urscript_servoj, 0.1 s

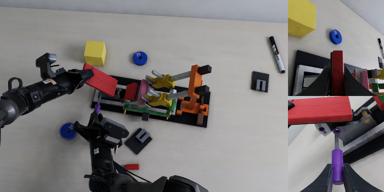R joints 75 138 -83 78 -53 7, 311 161 56, 89 29 -35, -5 -70 -71, 14. L joints 5 103 -46 75 -42 -102, 414 197 129, 66 -58 -49, -5 -67 74, 14. Camera -1 -14 951, 40 4 -91, 10 -99 0
servoj([1.3008, 2.4075, -1.4406, 1.3670, -0.9164, 0.1208]) # right
rq_move(219) # right
servoj([0.0838, 1.7970, -0.7996, 1.3108, -0.7313, -1.7730]) # left
rq_move(219) # left

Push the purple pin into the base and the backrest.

rq_move(255) # right
servoj([0.0694, 1.8080, -0.7936, 1.2805, -0.7280, -1.7475]) # left
rq_move(255) # left
